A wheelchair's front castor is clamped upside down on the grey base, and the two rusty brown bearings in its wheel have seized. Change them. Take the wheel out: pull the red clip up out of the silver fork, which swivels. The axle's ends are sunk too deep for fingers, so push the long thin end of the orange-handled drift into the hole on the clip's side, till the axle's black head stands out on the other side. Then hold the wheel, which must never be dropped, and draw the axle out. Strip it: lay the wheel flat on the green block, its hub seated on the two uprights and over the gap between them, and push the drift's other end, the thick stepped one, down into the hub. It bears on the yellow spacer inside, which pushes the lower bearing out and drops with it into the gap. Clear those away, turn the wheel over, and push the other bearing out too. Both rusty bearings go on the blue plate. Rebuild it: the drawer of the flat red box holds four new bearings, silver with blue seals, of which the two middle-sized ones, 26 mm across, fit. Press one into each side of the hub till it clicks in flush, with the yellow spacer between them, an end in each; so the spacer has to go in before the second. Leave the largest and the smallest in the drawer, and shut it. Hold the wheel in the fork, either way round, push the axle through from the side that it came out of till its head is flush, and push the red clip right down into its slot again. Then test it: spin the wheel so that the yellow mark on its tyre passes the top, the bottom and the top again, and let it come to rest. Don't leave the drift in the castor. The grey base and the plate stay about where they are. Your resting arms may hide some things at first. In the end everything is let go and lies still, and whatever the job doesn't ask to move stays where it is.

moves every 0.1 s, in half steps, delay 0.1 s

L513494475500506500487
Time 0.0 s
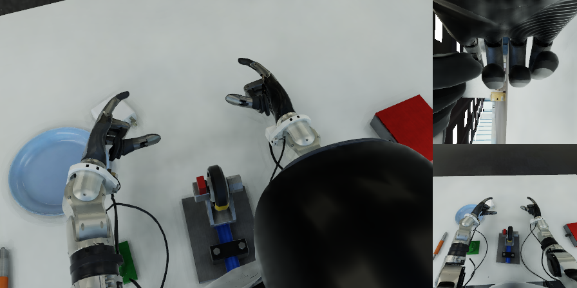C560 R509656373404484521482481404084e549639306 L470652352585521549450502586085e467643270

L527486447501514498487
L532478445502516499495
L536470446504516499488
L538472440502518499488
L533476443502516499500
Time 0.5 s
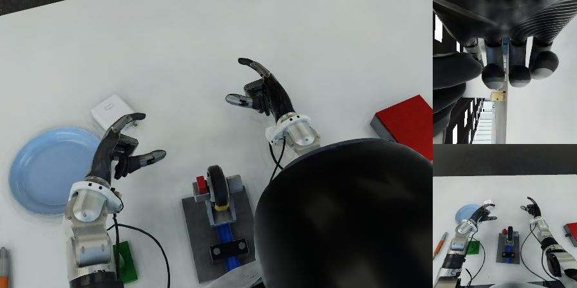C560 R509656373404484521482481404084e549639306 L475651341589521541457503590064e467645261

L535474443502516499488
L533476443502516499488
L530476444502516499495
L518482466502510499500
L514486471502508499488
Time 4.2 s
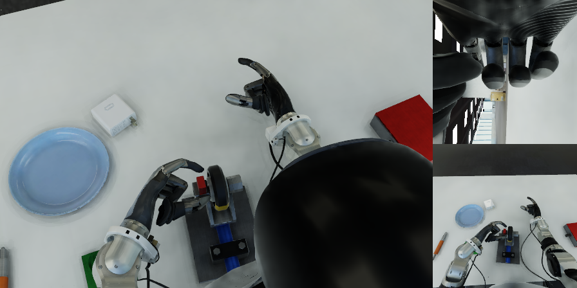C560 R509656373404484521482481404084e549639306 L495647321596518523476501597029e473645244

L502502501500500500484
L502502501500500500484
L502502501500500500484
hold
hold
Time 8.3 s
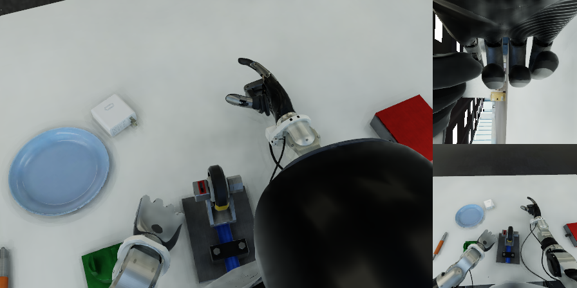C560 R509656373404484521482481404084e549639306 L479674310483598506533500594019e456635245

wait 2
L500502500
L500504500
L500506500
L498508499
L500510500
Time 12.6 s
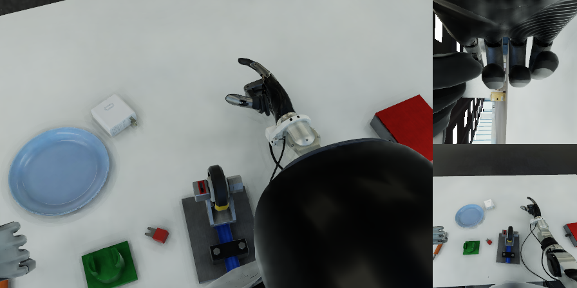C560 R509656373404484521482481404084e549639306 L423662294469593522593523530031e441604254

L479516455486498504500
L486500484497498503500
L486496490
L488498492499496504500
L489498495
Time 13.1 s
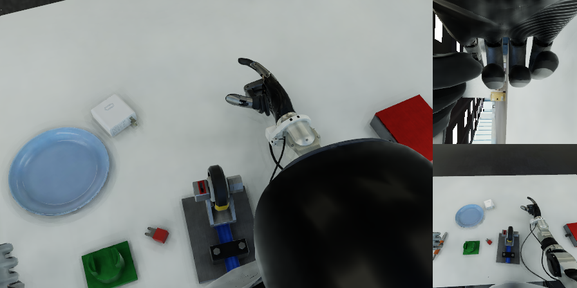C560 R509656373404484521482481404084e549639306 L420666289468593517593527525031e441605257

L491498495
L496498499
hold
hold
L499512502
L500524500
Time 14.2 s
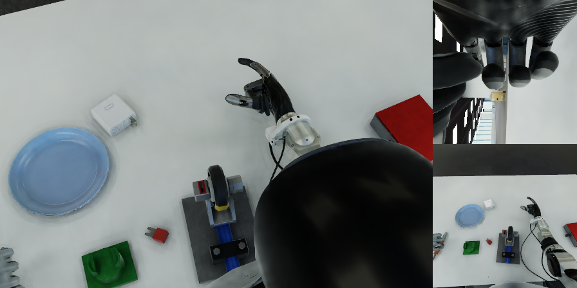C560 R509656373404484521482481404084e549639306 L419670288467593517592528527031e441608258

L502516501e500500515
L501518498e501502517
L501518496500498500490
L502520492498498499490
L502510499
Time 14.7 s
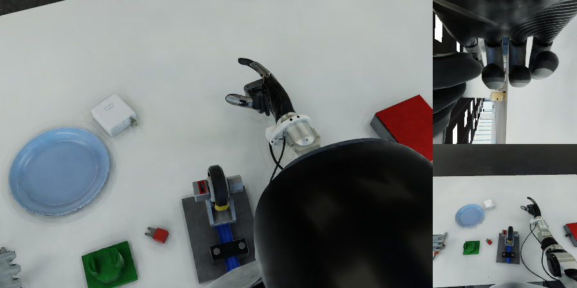C560 R509656373404484521482481404084e549639306 L419673288466593517592529526028e442609260

L502506501
L502504499500500500476
L502504499500500500476
L502504499501500498491
L502502499499500498491
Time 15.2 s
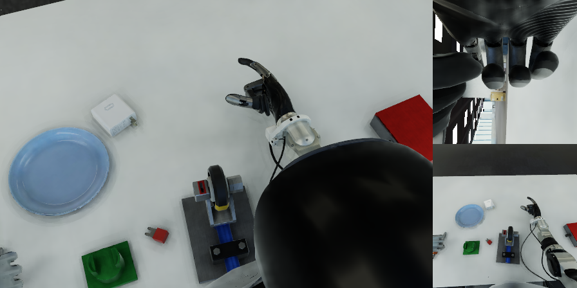C560 R509656373404484521482481404084e549639306 L419674288466592517592529526013e442610261

L502502499499500498491
hold
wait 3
L502502501500500500514
L502502501500500500511
L502502501500500500505
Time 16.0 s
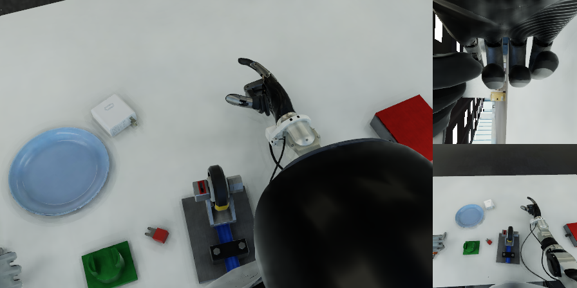C560 R509656373404484521482481404084e549639306 L419674288466593517592529527015e442610261

hold
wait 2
L499502502
L496504501
L494506500501500498500
L490504499501500498500
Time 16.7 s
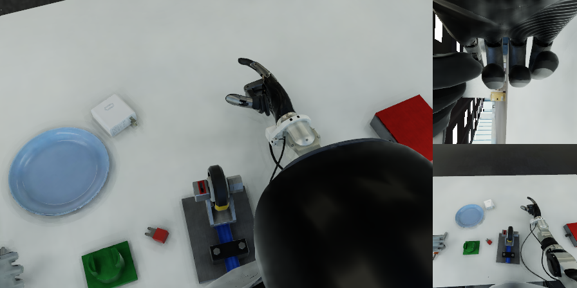C560 R509656373404484521482481404084e549639306 L419674288468593517592527527017e442611261

L490504499
L492504498
L494502498498502506481
L494502498498500506481
L494502498499500504487
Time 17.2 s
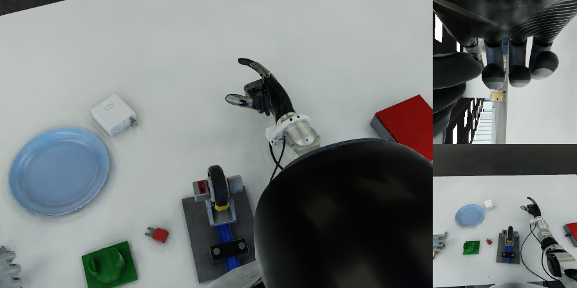C560 R509656373404484521482481404084e549639306 L419674288470594518593525527016e442613263

L494502498497500503487
L495502496497500503487
L495502496
L495502496
L495502496
L495502496
L495502496
L495502496
L495502496
L495502496
R502458480503494497500 L495480496
R504414462507486491500 L495458496
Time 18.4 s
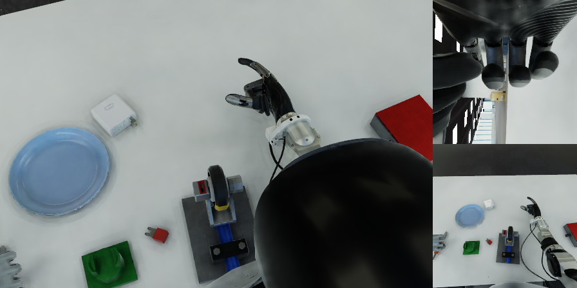C560 R509656373404484521482480404084e550639305 L418674288469593518593526527016e442612263

R501374446511480489500 L505432512495490503490
R495366443513476489500 L512418524492478506490
R500396427510478488490 L523406536485464508490
R505418416507480490490 L531400544483454508490
R508452398507480490475 L535396547481450507490
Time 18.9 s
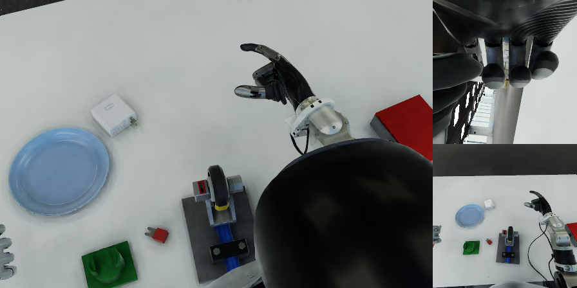C560 R511635361401492507494489401078e559645294 L420658293461592507586533539016e441598259

R510472389507480490479 L534394543481448507490
R510506391509480490480 L538398544481448507490
R508526396511480491488 L545402546481448507490
R508558413511480491495 L559416550484450506490
R506574427513480489500 L572426554487450503490e512466524
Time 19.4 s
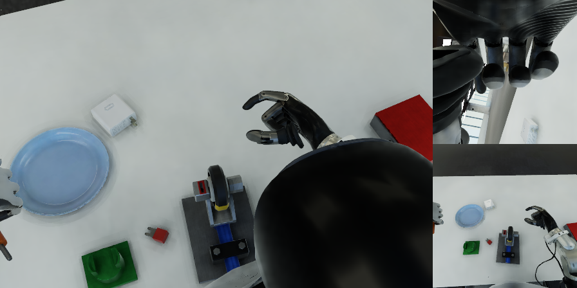C560 R514635337400501492508492401042e568647280 L426637304454585476560550562016e443591265

R505596437513480489500 L587454553485446502490
R506608441511480489500 L600480551481444503490
R504574462508486494500 L604504544480444505490
R503534480505494497500 L602510543485444508490
R504508493 L593526530487444511490
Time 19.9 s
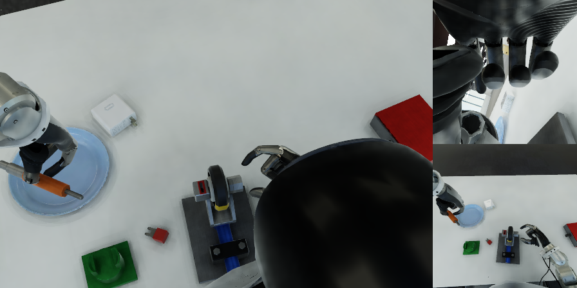C560 R514653326403509479521499402042e573646271 L446631316463577448531562572016e446586273

R505506497 L587538522488442513490
R505506497 L577556507488442513490
R505506497 L569570497488442513490
R504504499 L563580491490444514490
L563582491489444516490
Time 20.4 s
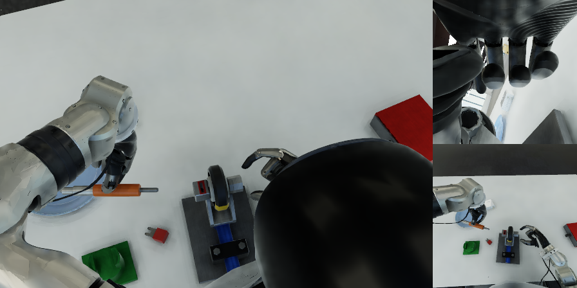C560 R515654325403509479521499402042e573646270 L465645317481565426496575566016e452590287

L535548500497462512490
L510512509504480507490e509518511
L494492513510492503490
L498488516510498503490
L500486516510500503490
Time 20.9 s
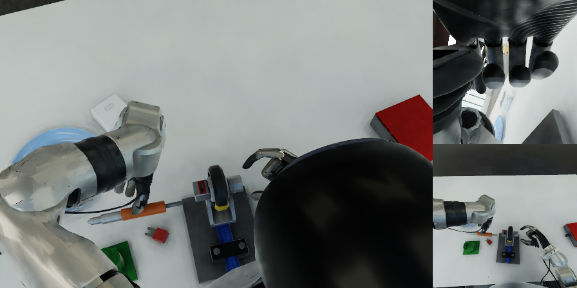C560 R515654325403509479521499402042e573646270 L471655314494559420479578559016e456598293

L500488515508502502490
L501492511506502500490
L502494507
L501496504
hold
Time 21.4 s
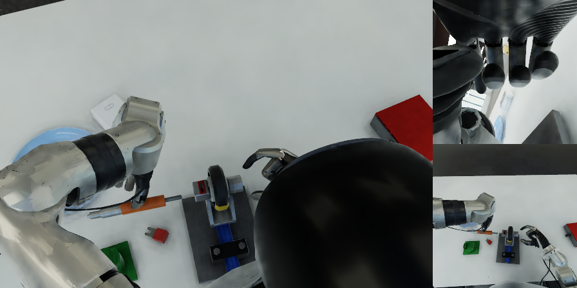C560 R515654325403509479521499402042e573646270 L471654316493562422478576562016e456597293

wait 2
R490498497
R482498497
R477496494
R481496495
R482496497
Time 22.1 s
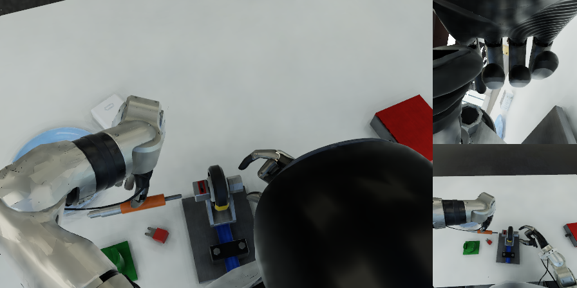C560 R513654325403510479521499402042e572646270 L471653316493562422478576562016e456597293

R480496497
R478496496
R480496497
R486496498
R492496498
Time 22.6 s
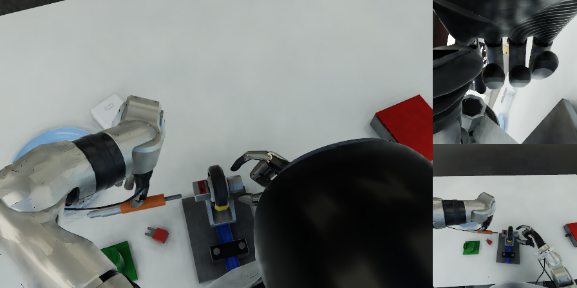C560 R510654324403510480520499402042e570647270 L471653316493562422478576562016e456597293

R494496498499498502478
R496494499499498502478
R498496499499498502491
R498498499500500500495
R498498499500500500495
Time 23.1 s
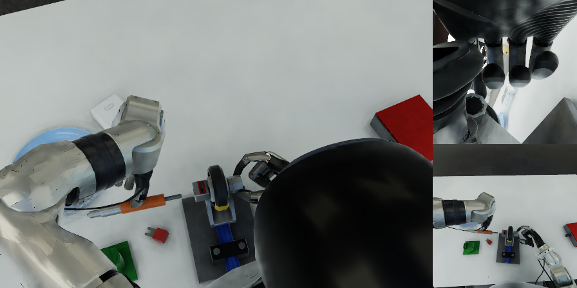C560 R510654324403510479521499402024e570647270 L471653316493562422478576562016e456597293

R498498499500500500495
R500498500500500500505
hold
hold
hold
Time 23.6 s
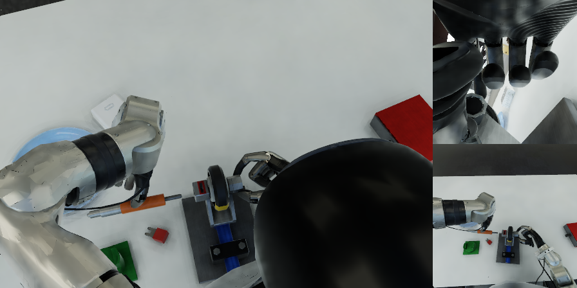C560 R510654324403510479521499402024e570647270 L471653316493562422478576562016e456597293

hold
L506498502
L512498503
L512498501
L514498502499498502490
L516498502
L514500502
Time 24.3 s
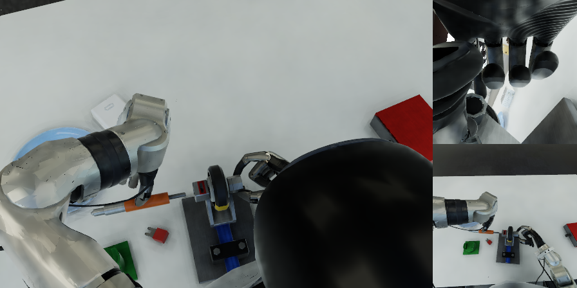C560 R510654324403510479521499402024e570647270 L473653317493562422478575562016e458597294

L512502501
L514500502
L518500503
L518500503
L512502503
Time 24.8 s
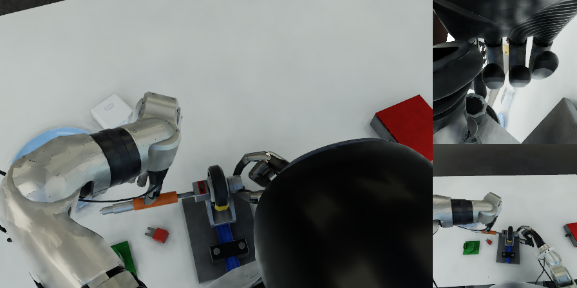C560 R510654324403510479521498402024e570647270 L476653317492562422478575562016e460597296

L512500503
L516502502
L518502503
L518502503
L514502502
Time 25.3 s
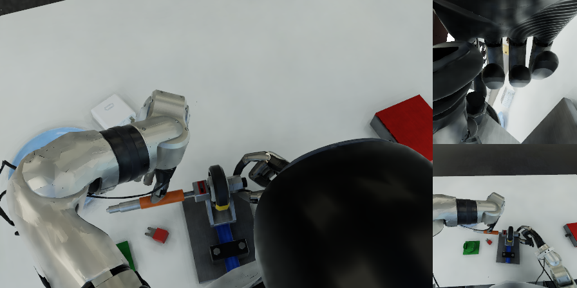C560 R510654324403510479521498402024e570647270 L479653318493562422477575562016e461597297

L508502500
L504502501
L504502501
hold
hold
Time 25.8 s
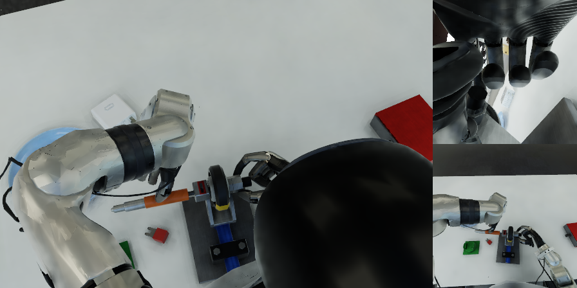C560 R510654324403510479521498402024e570647270 L480653318493562422477575562016e462598298

hold
L488500497
L477500494
L467502491
L465504492
L471510500511516499490
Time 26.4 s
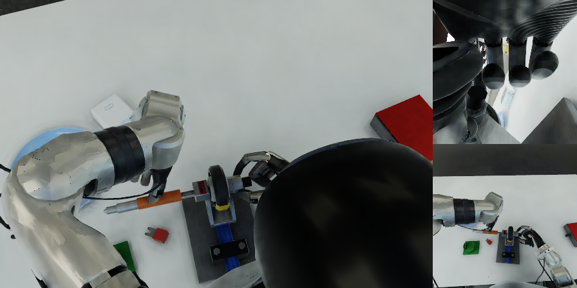C560 R510654324403510479521498402024e570647270 L477653317494562422477575562016e460597296

L479518509526530497490
L487524515537542494490
L496526522543550493490
L499526527546552492490
L501526527546552492490
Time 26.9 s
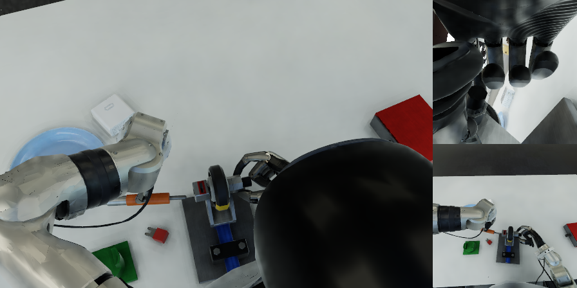C560 R510654324403510479521498402024e570647270 L473657321480579441497559580016e453599290

L499528525545552494490
L501526525545552494490
L499526525545552494490
L500528523545552494490
L501528519537544494490
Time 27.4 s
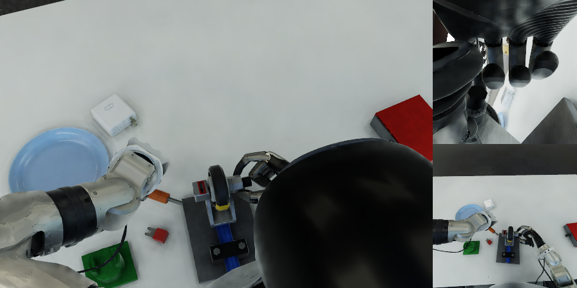C560 R510654324403510479521498402024e570647270 L472664327471594482533528590016e448602283

L500528515528534495490
L496528507515518500490
L496530501506508502490
L498528499
L496526499
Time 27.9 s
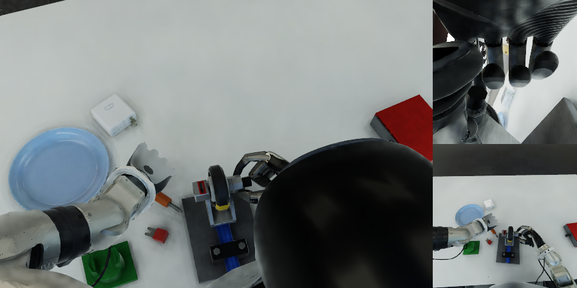C560 R510654324403510479521498402024e570647270 L473670329472596502550513586016e447606281

L494520498
L495518496
L497512497
L497506497
L499502498
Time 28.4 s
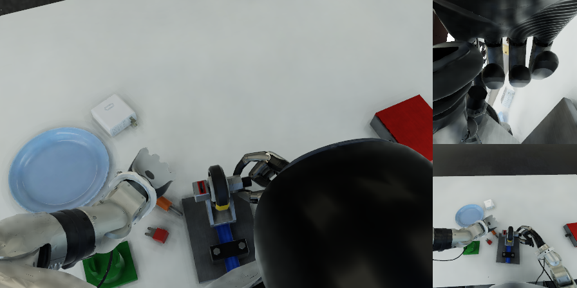C560 R510654324403510479521498402024e570647270 L473673329472596502550513586016e448609282

L499504496
L497504495
L497502495
L497502497
hold
hold
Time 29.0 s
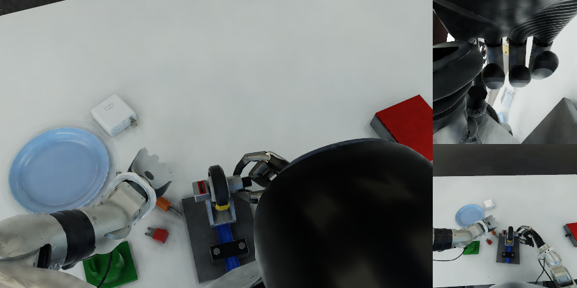C560 R510654324403510479521498402024e570647270 L473674329472596502550513586016e448609282

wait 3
L500498500500500500514
hold
L500496500500500500510
L500494500
L502494501
L504496501
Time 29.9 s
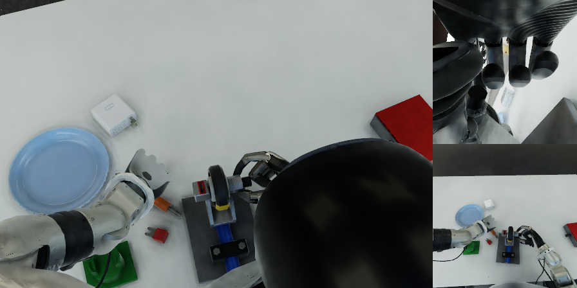C560 R510654324403510479521498402024e570647270 L472674329471596502549513586023e447609281

L504496501
L503496503
L503496503
hold
hold
R500500500500500500514 L502478501
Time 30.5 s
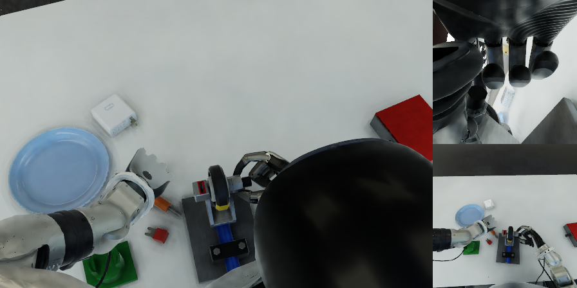C560 R510654324403510479521498402024e570647270 L472673329471596502550513586023e447608281

L502456501
L507434506499506496500
R501510502 L510426509496514493500
R509510505497500497500 L517414521493528490500
R517508507498500499500 L522404531490540485500
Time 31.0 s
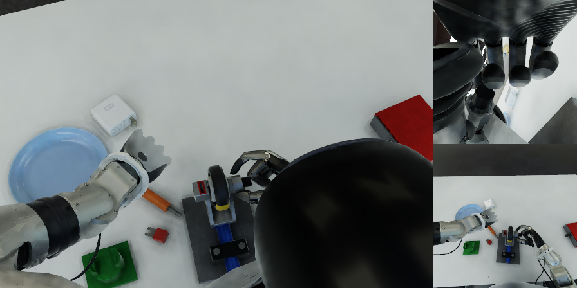C560 R509653324403509479521500402030e570647270 L473660331473596505555512583023e446600280

R521504508 L526408532488544482500
R523502508499500504500 L527416528488544482500
R515502506 L554436513489546480508
R509502505 L579450501489546480508
R505502504 L592470474489546480508
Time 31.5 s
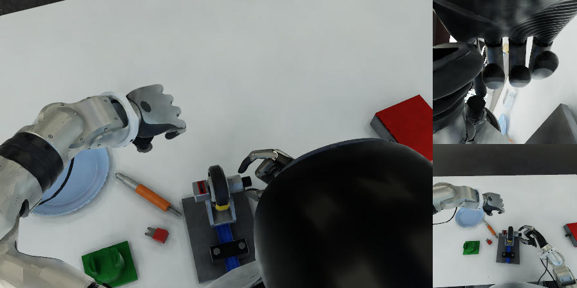C560 R512653325403507478522499402030e572646270 L481642337484599505581510557027e449591284

R503502503 L596482454491544481505
R503502503 L590492430493544481500e498512501
L588492415493546479500e493516496
L556492441496530486500
L525492476500514494500
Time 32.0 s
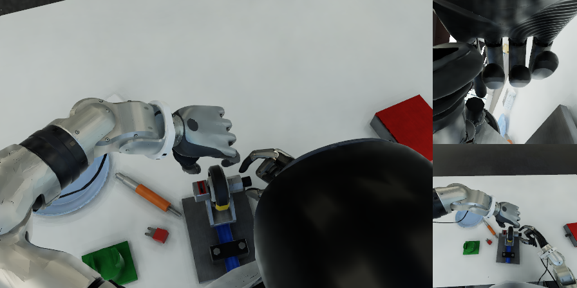C560 R513654325403507478522499402030e572646270 L500640324498600501597502526031e451592287

L507496498
L502496501
L504496501
L504496501
hold
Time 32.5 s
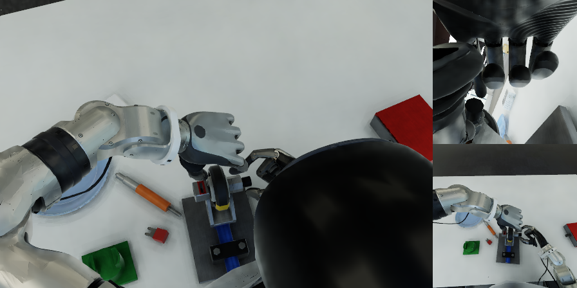C560 R513654325403507478522499402030e572646271 L502639322499600501598501522031e451592287

hold
hold
hold
hold
L500512500
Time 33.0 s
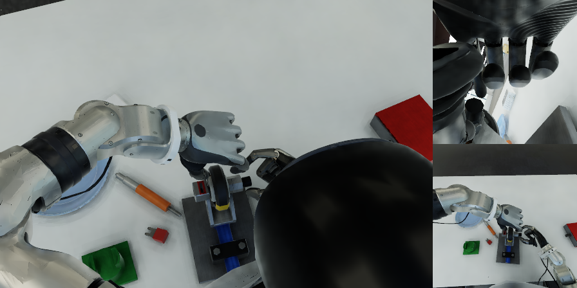C560 R513654325403507478522499402030e572646271 L502639322500600501597500522031e451592287

L500522500500498500500
L498526501
L496522501
L498520499
L498516499
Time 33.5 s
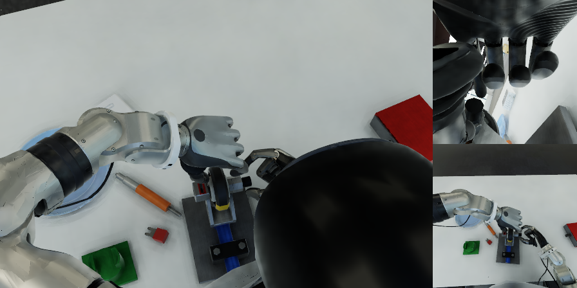C560 R513654325403507478522499402030e572646271 L502643323501600500597499524031e451595287

L498518499
L496520499
L496518499
L496510499
L498506499
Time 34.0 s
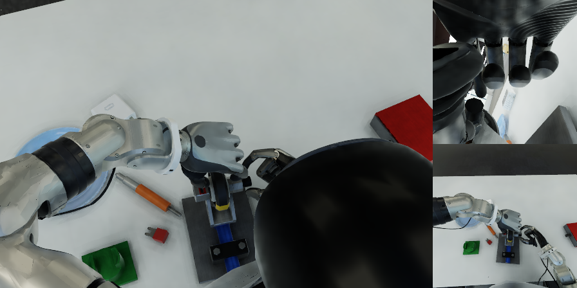C560 R513654325403507478522499402030e572646271 L502646322501600500597499524031e451596287

L498502499499500502473
L498502499499500502473
L498502499499500502484
L498502499499500502484
L498500499499500502484
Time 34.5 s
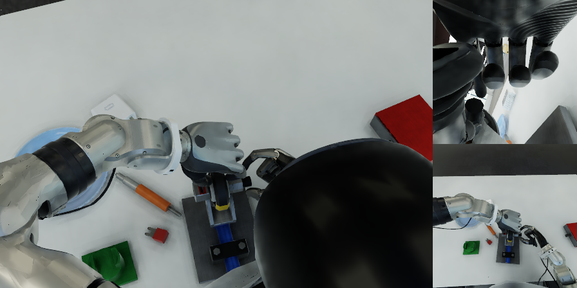C560 R513654325403507478522499402030e572646271 L502646322501600501597499524020e451596288

hold
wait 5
R499500498
L501498498
R497498497
R495498496500498500500
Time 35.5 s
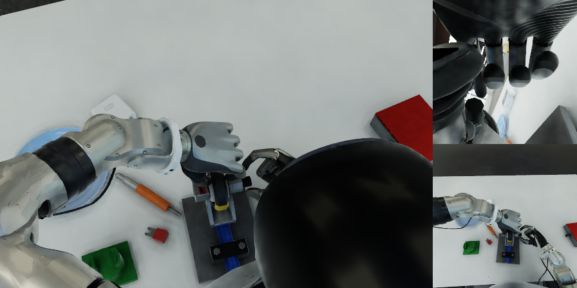C560 R513654325403507478522499402030e572646271 L502646322500600500597500524020e451596288

R497500497
R497502497
R498502499500498500473
R500502500500500500473
R500502500500500500487
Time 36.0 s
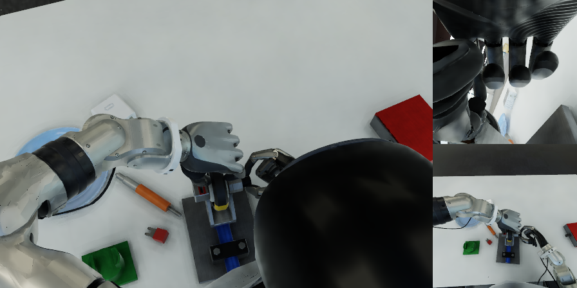C560 R513653325403507478522499403014e572646271 L502646322500600500597500524020e451596287

R500502500500500500489
R500502500500500500489
R500502500500500500489
R501500498
hold
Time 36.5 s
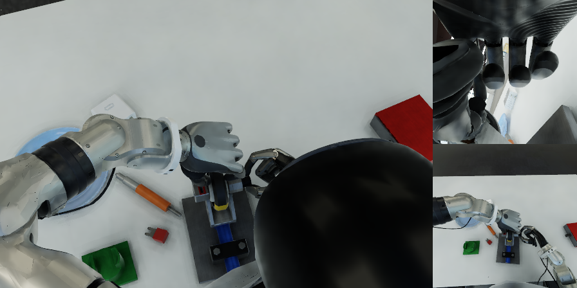C560 R513653325403507477523500403014e572646271 L502646322500600500597500524020e451596287

R500500500
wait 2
R508500500 L502500501
R516500502 L504500501
R527500508
R533500509
R531504509498500506490
R527508508496502513490
R519516507494502523490
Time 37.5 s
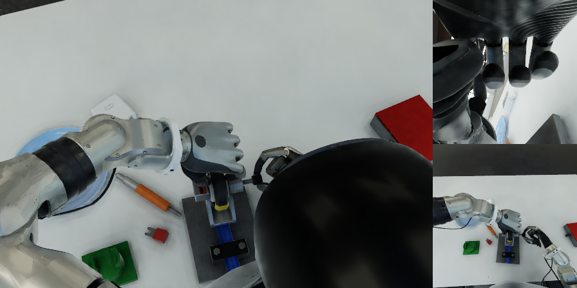C560 R517654326403505477523500403014e574646271 L502646322500600500597500524020e451596287

R513520506491502531490
R509516505494502521490
R511512505497502510490
R513508506
R511504505
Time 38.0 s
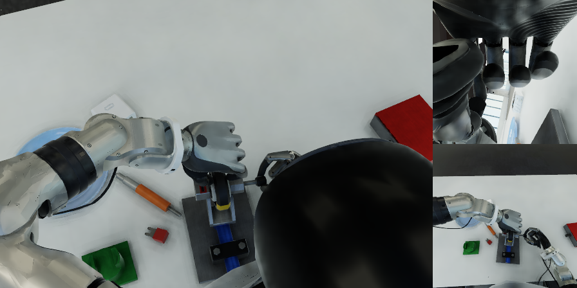C560 R519656326403490477524501403014e571647272 L503645322500600501597500523020e451596288

R511502505
R510500507
R509498507
R510494507500504492490
R512492508503504482490
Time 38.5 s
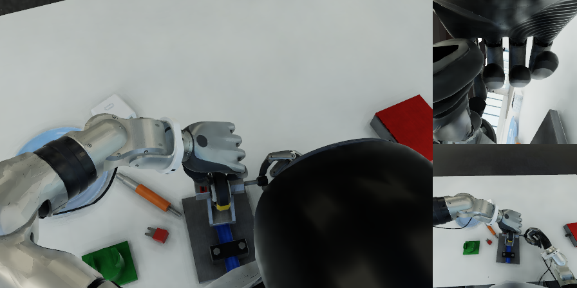C560 R519656326403491476524500403014e572646272 L503645322500600501597500523020e451596288

R511488505505502476490
R507486506507502475490
R507490506504502485490
R505494505504502493490
R505498505
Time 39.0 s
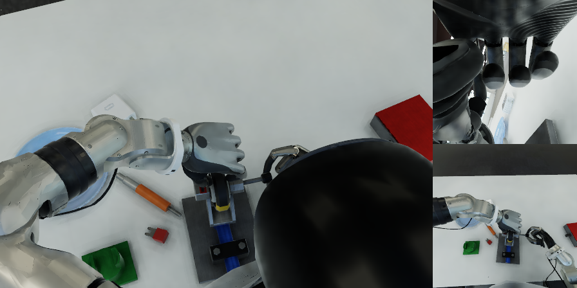C560 R521654327403505476524498403014e576645272 L502646322500600500597500524020e451596288

R505498504
R505498504
R505498504
R503498503
R503500503
hold
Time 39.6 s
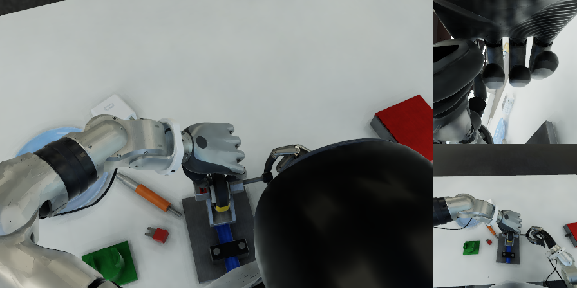C560 R521654327403505477523499403014e576645272 L502646322500600500597500524020e451596288

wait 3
R502500501
R502500499
L500494500
L500488500
L501486498
